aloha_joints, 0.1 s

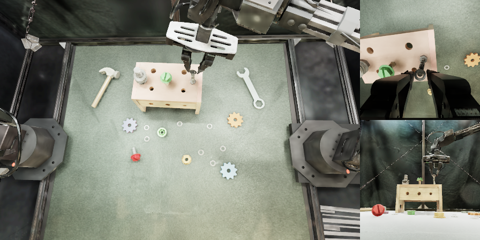R joints -30 15 -12 7 83 73, 195 -56 199, -9 14 -99, -20 -97 -12, 18. L joints -7 -50 34 3 96 -5, 0 335 260, -1 -20 -98, 100 -1 -1, 49. Camera -58 -45 645, 25 5 -97, 2 -100 -5
[-0.130, -0.868, 0.588, 0.059, 1.675, -0.083, 0.84, -0.519, 0.263, -0.218, 0.123, 1.454, 1.279, 0.31]

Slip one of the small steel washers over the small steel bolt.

[-0.130, -0.868, 0.588, 0.059, 1.675, -0.083, 0.85, -0.489, 0.262, -0.219, 0.064, 1.453, 1.283, 0.08]
